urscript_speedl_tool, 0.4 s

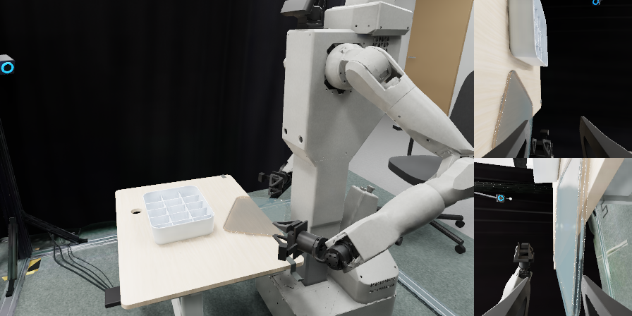R 160 679 1427, -48 6 -87, -3 100 8, 46. L 123 570 905, -74 4 68, 1 -100 7, 43. Camera 714, 0 34 94, 100 0 0

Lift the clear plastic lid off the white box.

speedl(in_tool([-0.006, 0.040, 0.011, 0.06, -0.02, 0.07]), a=5) # right
rq_move(126) # right
speedl(in_tool([-0.004, -0.002, -0.008, -0.07, -0.05, -0.07]), a=5) # left
rq_move(132) # left
